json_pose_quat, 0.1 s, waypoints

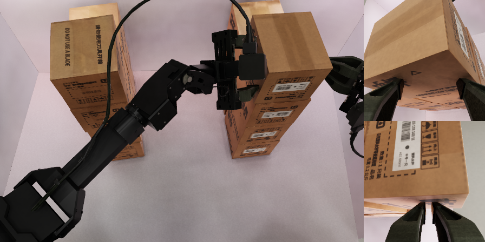R 414 -294 439, 65 74 -18, 26 1 97, 7. L 399 -147 439, 41 -76 -51, -83 -8 -55, 69. Camera 11 1 985, 44 0 -90, 0 -100 0
{"right": {"position": [0.414, -0.294, 0.439], "rotation": [0.167, 0.337, 0.692, 0.617], "gripper": 0.007}, "left": {"position": [0.399, -0.147, 0.439], "rotation": [0.094, 0.549, -0.673, 0.487], "gripper": 0.069}}

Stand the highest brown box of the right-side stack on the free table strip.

{"right": {"position": [0.407, -0.264, 0.444], "rotation": [0.142, 0.315, 0.703, 0.622], "gripper": 0.006}, "left": {"position": [0.382, -0.166, 0.437], "rotation": [0.108, 0.540, -0.682, 0.480]}}
